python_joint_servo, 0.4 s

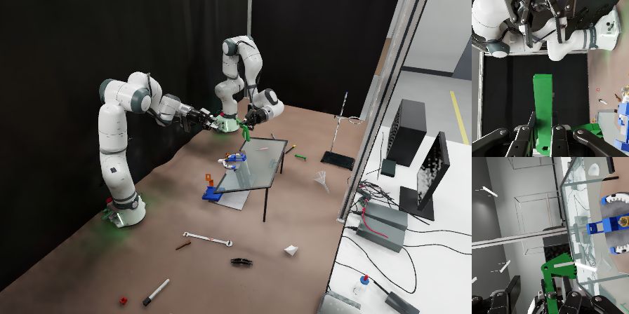R joints 56 13 44 -123 -87 81 -129, 213 0 376, 100 0 -8, -8 16 -98, 52. L joints -16 3 -11 -137 -99 96 -129, 348 73 369, -26 -97 2, 1 -3 -100, 18. Camera 954 -1103 1122, -39 70 -60, 88 48 0
right.servo_j([0.972, 0.222, 0.764, -2.146, -1.519, 1.406, -2.259])
right.gripper.move(0.052)
left.servo_j([-0.275, 0.052, -0.189, -2.394, -1.723, 1.679, -2.244])
left.gripper.move(0.018)

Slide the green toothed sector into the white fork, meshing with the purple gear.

right.servo_j([0.958, 0.248, 0.716, -2.184, -1.782, 1.556, -2.403])
left.gripper.move(0.000)
